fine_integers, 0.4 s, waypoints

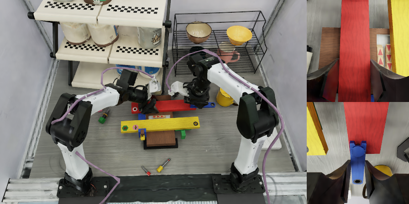R 324 -178 103, -1 17 -98, 100 0 -1, 24. L 328 8 91, 4 -86 -50, -100 -5 0, 50. Camera -193 21 953, 53 0 -85, -2 -100 -1
32373,-17786,10283,-21271,-21268,-1801,2369,32797,762,9077,16302,-15491,9354,5000

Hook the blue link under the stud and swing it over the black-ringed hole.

31687,-17612,10636,-24144,-18604,-1659,0,32426,1121,7912,16691,-15462,8935,828
